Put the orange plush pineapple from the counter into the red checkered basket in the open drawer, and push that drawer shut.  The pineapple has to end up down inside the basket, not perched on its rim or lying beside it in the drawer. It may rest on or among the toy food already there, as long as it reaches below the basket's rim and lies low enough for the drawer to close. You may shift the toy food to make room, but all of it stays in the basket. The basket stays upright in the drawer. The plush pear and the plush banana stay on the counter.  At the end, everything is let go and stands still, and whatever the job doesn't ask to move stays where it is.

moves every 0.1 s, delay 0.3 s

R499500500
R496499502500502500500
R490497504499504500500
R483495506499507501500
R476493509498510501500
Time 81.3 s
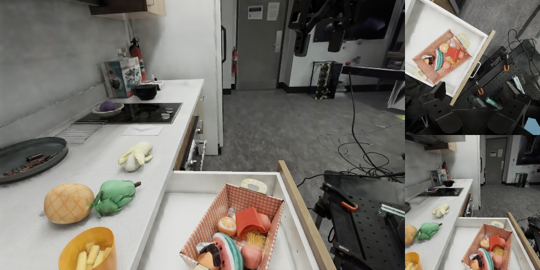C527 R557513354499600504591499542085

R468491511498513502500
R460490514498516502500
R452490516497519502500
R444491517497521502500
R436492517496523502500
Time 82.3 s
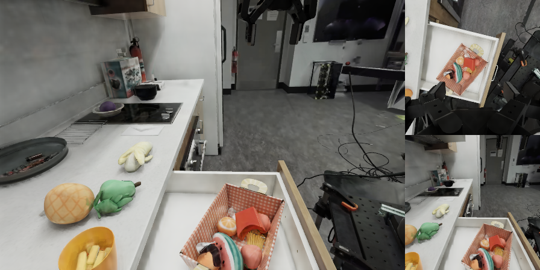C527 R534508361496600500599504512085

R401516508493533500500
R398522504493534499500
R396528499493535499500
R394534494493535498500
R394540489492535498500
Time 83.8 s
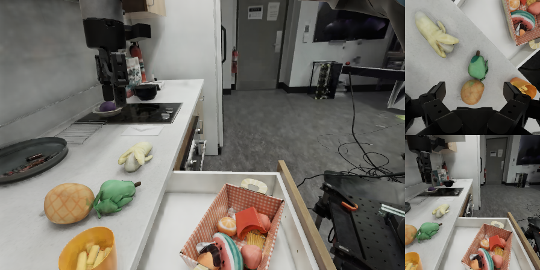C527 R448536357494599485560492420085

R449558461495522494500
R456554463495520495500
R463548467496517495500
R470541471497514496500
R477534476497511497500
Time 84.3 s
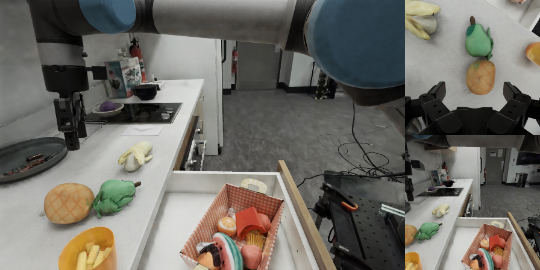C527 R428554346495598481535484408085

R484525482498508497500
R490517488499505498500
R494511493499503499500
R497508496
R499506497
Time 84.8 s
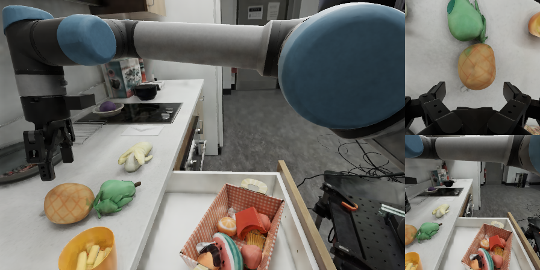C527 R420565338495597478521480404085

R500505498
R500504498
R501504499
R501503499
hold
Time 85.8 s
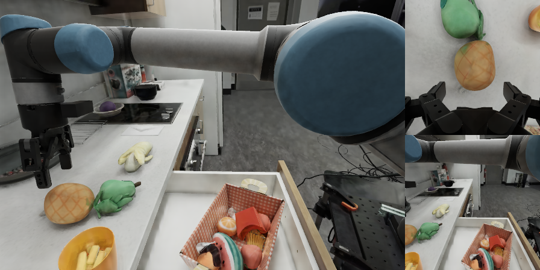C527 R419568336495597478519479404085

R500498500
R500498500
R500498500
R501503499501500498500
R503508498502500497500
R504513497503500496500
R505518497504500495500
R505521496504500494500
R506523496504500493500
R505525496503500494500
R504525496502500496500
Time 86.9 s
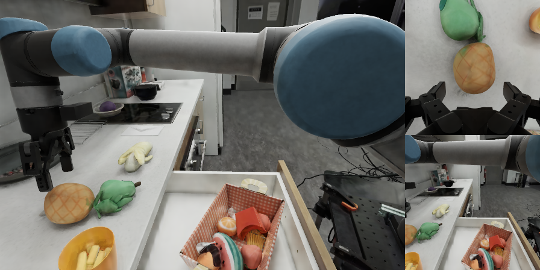C527 R419569336498598480519480404085

R503525496
R502525497
R502525497
R501524497
R501522496
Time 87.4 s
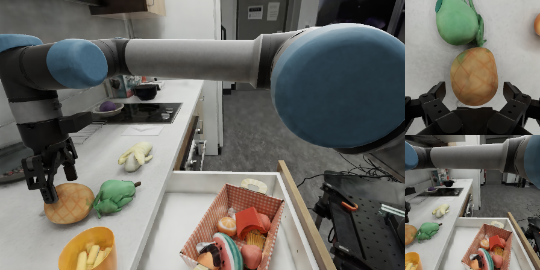C527 R421576334503598482518482403085

R501521496
R501518497
R501515497
R501512498
R501510498
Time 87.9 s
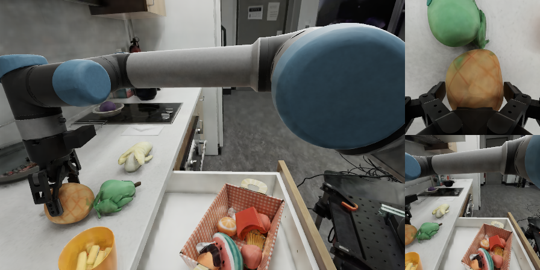C527 R421584333503598482518482403085

R501506499
R500503499
hold
hold
R500498500500501500460
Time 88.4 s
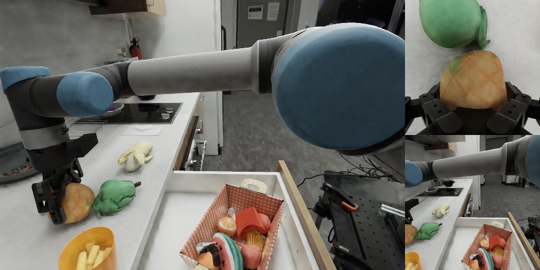C527 R421588333503598482518482403085

R500498500500501500460
R500498501500500500460
hold
R500498501500500500460
R500499501500500500460
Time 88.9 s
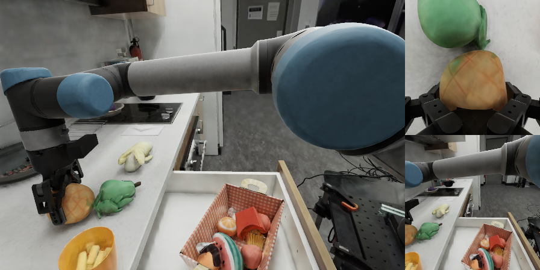C527 R421588332503598482517482403080

R500500500500500500460
R500500500500500500460
hold
hold
hold
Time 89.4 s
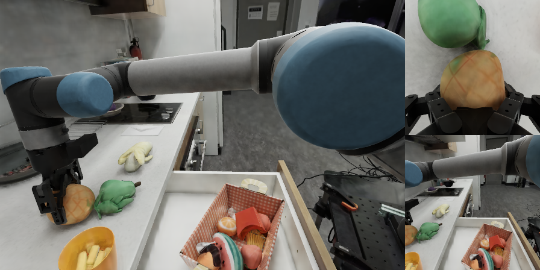C527 R421588332503598482517482403072

hold
R501495497
R501490494
R502485491
R502481488
R502482488
R501480491
R501478493
R500476496
R500474497
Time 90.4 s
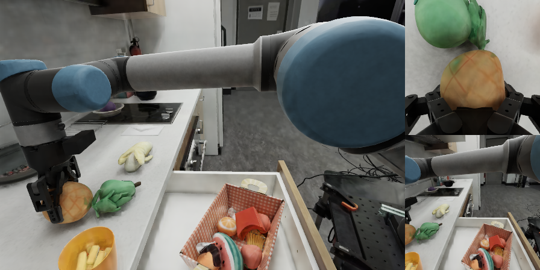C527 R422584330504598482517482403072

R500474497
R500473498
R500473498
R500476498
R500476498
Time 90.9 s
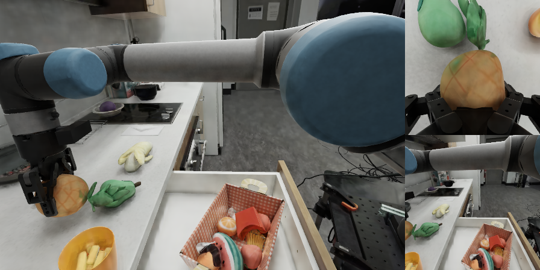C527 R422578329504598482517482403072

R500477498
R500477498
R499477498
R499482498
R499490498
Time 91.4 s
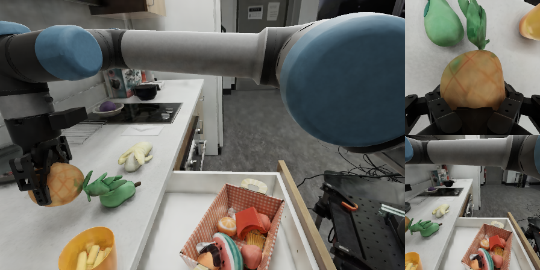C527 R422571329503598482517482403072

R500496498
R500501498
R500503498
R500504498
R499504498
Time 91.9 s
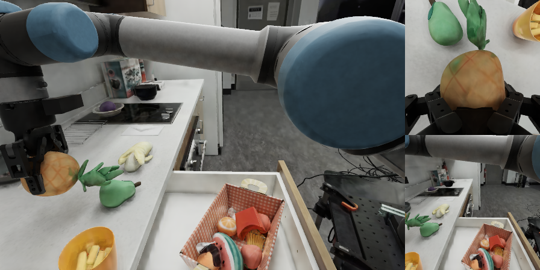C527 R422564329503598483518482403072

R499504499
R499504499
R500503499
hold
hold
hold
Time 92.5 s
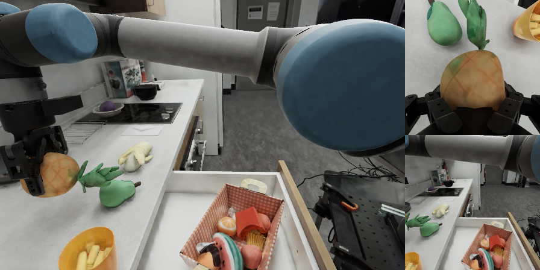C527 R422564329503598482518482403072

hold
hold
hold
hold
R500498501
R500498501
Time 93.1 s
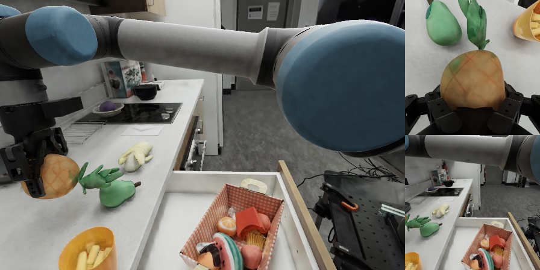C527 R422565329504598482517482403072

R500497501
R500497501
R503497503501497501490
R507496506501494502490
R513496509502490502490
R519497513502487503490
R527497516502483503490
R535498518502479504490
R543500519503476505490
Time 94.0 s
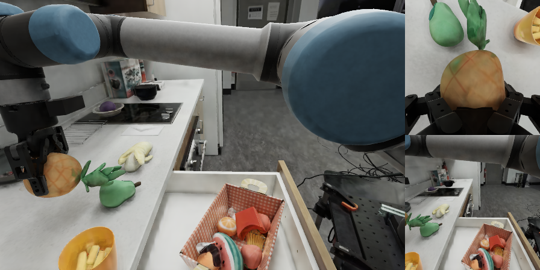C527 R423564329503598483521482404072

R553502519503473505490
R562505519504470505490
R571509517504468505490
R580512515504466505490
R588517512505465505490
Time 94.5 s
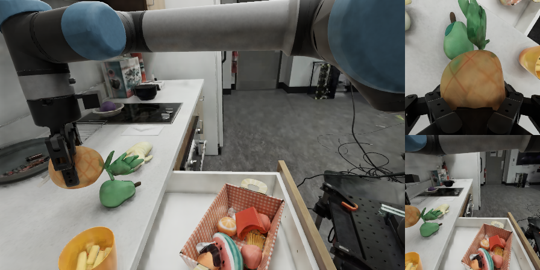C527 R434564334502599486543486411072

R595521509505465504490
R601525505505465504490
R605528502505465503490
R607531498505466503490
R607534495505467502490
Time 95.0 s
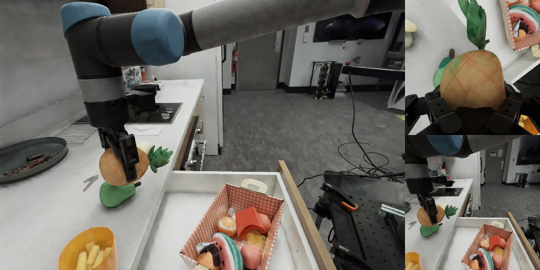C527 R458567338501600491572493431072

R605535492504469502490
R600536491504471501490
R593535489504474501490
R584533489504477500490
R572529490503480500490
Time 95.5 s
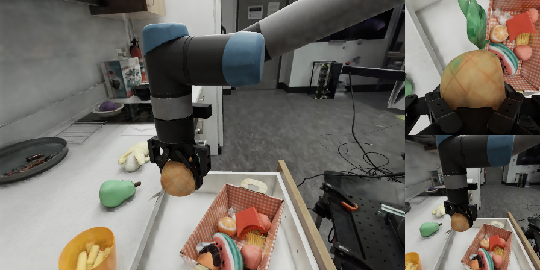C527 R489576337500600496591498460072

R558524491503484500490
R542518494502488500490
R527512496501493500490
R516508498501496500490
R509505499
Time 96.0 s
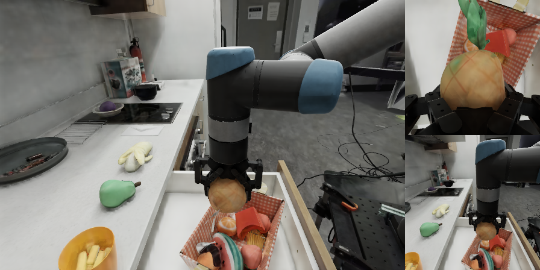C527 R513585334500600499598500482072

R505503500
R503502501
R501502501
hold
hold
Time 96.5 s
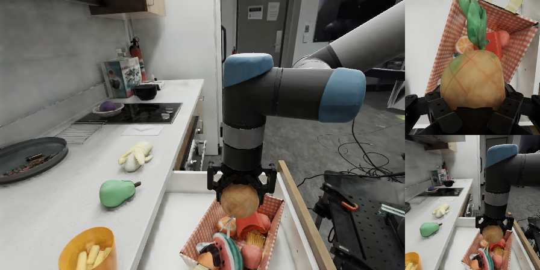C527 R518587333500600500599500487072

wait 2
R500506499
R500512499
R500517498
R500521498
R500522498
R499523498
R499524498
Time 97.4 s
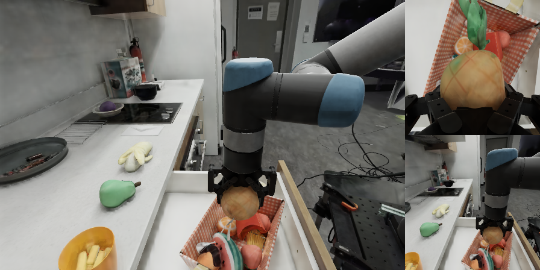C527 R518590333500600500599500487072

R499524498
R500524498
R500524498
R500524498
R500524498
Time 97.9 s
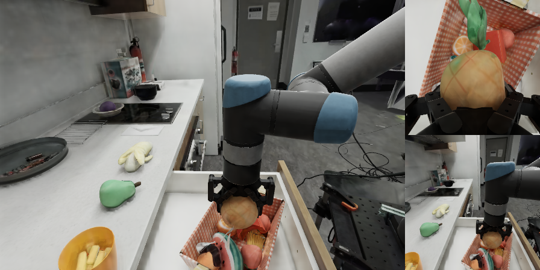C527 R518596333500600500599500487072

R500524499
R500524499
R500524499
R500524499
R500522499
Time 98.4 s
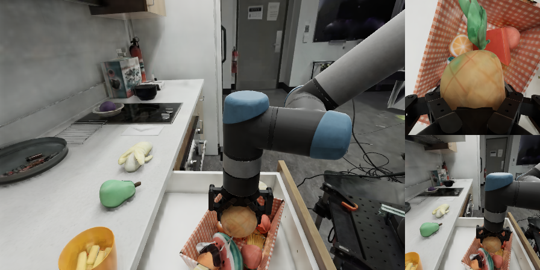C527 R518603333500600500599500487072

R500520499
R500517499
R500514499
R500513499
R500511499
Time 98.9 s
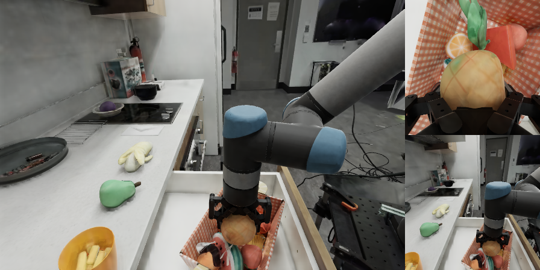C527 R518610333500600500599500487072

R500509499
R500506499
R500504499
R500502499
R500501499499500499514
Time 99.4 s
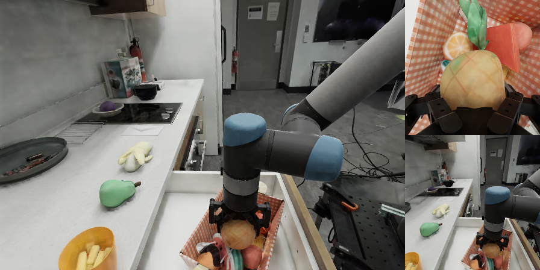C527 R518614333500600500599500487072

R500500499499500499513
R500500499500500500513
R500499499500500500513
R499499500500500500513
hold
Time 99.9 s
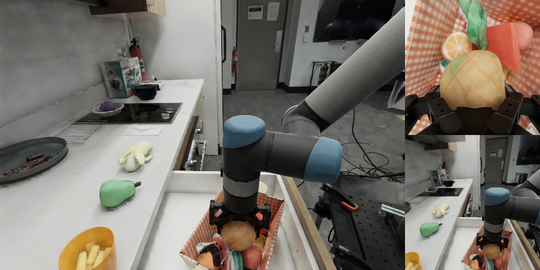C527 R518615333500600500599500487072

hold
hold
hold
hold
hold
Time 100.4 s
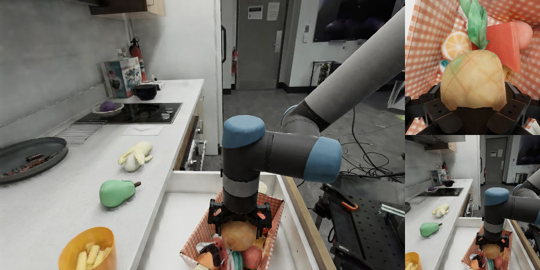C527 R518615332501600500599499487085

hold
R500494500
R500488500
R500482500
R500479500
R500476500
R500475500
R500475500
R500474500
R500474500
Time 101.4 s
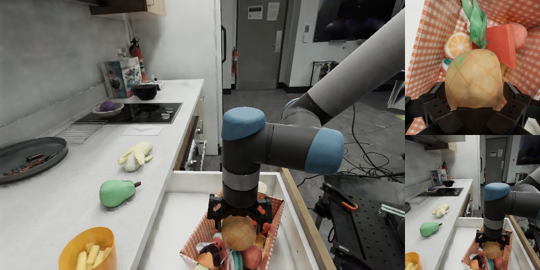C527 R518610332501600500599499487085

R500474500
R500475500
R500475500
R500475500
R500475500
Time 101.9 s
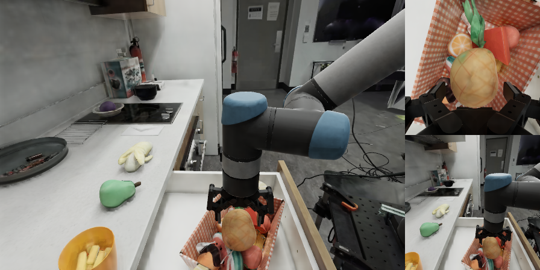C527 R518603332501600500599499487085

R500477500
R500483500
R500488500
R500493500
R500496500
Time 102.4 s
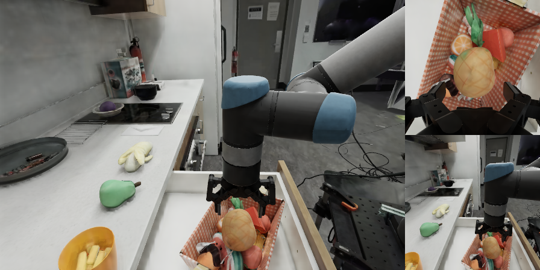C527 R518596332501600500599499487085

R499498500
hold
hold
hold
hold
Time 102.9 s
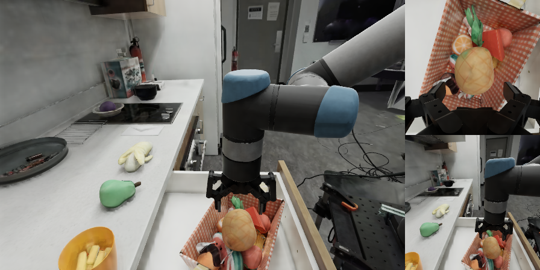C527 R518594332501600500599499487085

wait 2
R501500501
R502500503500499500500
R504499506500497500500
R507499509500495500500
R510500513500492500500
R514500517499489500500
R517500521499486500500
R520500524499484500500
R523500527499482501500
R526500529499480501500
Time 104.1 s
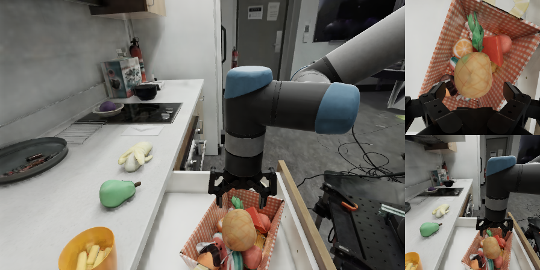C527 R520592335500600500600500493085

R529500530500478501500
R531500531500476501500
R533501532500474501500
R535501532500473501500
R537502532500472501500
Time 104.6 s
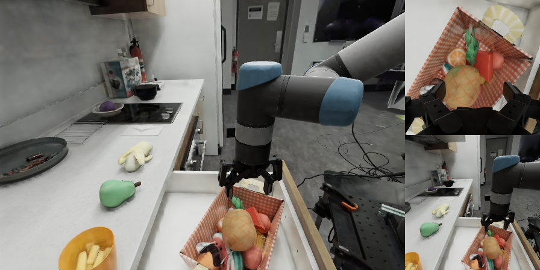C527 R526592344499600499599501513085

R538502531500471501500
R540503530500471501500
R541503529500470501500
R542504527500470501500
R542504525501469501500
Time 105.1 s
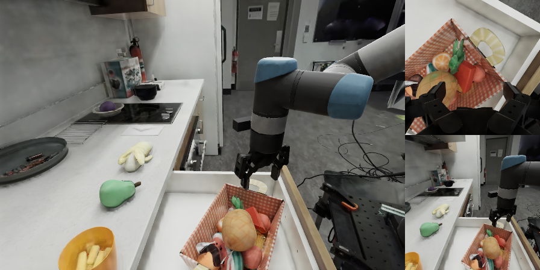C527 R536591353498600499592502540085

R542505523501469501500
R542506521501469501500
R542506519501469501500
R541507517501470501500
R539507515501471501500
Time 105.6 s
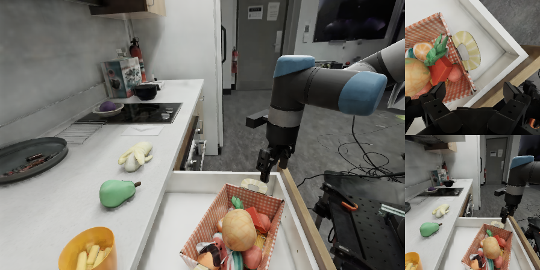C527 R548592362496600499574503567085

R538508513501472501500
R536508511501473501500
R534508509501474501500
R532508507501475501500
R530508505501477501500
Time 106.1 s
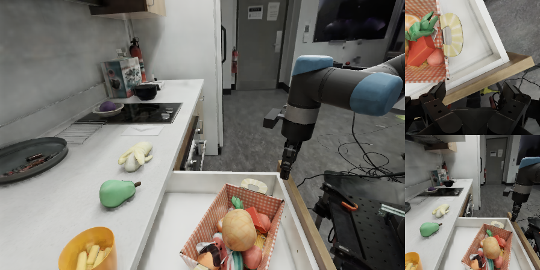C527 R559593367495600500553503585085

R527508504501478501500
R525508503501480501500
R522507502501483501500
R519507501501485500500
R516506501501488500500
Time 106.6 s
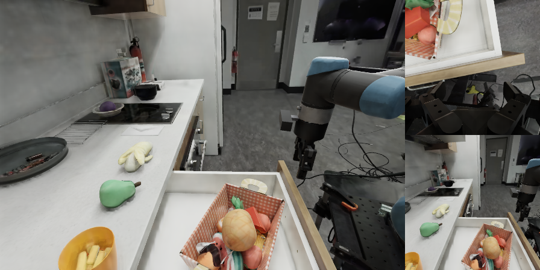C527 R569595370494600500527501596085

R512505500500490500500
R509505499500493500500
R506504499500495500500
R504503498
R503503498
